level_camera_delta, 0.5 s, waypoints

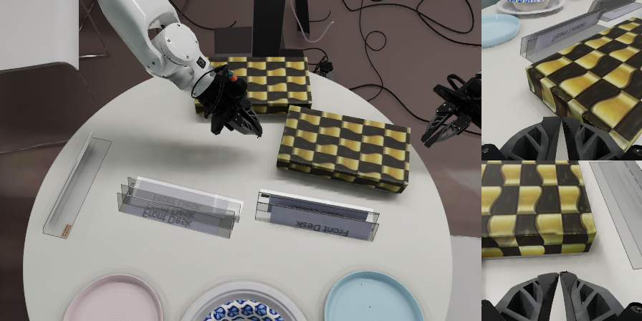R 36 730 492, 68 68 -26, -32 -4 -95, 0. L 406 725 467, -69 50 -52, -59 3 81, 0. Camera 803, 0 87 50, 100 0 0

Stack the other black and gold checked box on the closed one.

R513502493504502498500 L511505489501497502500
